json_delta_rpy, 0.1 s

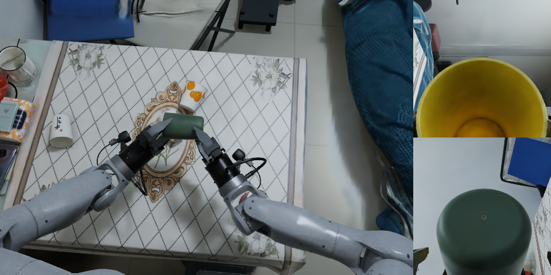R 415 95 211, 77 64 -1, 0 -1 -100, 81. L 433 164 213, 73 -68 1, -1 0 100, 69. Camera 92 44 1095, 34 3 -94, 8 -100 0

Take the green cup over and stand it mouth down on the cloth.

{"left": {"position": {"x": -1.4, "y": -1.4, "z": 0.2}, "grip": 0.71}}
